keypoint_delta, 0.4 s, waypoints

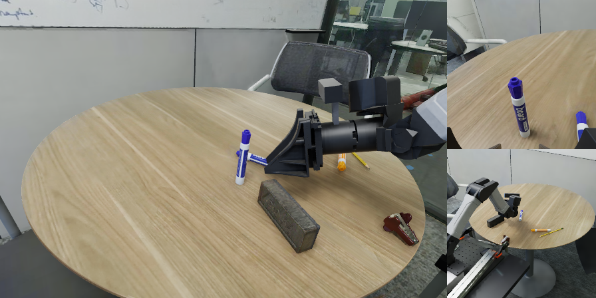R 116 275 421, -94 29 19, 23 13 96, 44. Camera 334, 4 51 86, 100 -8 0

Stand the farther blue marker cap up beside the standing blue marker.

R515435494543588540565576524
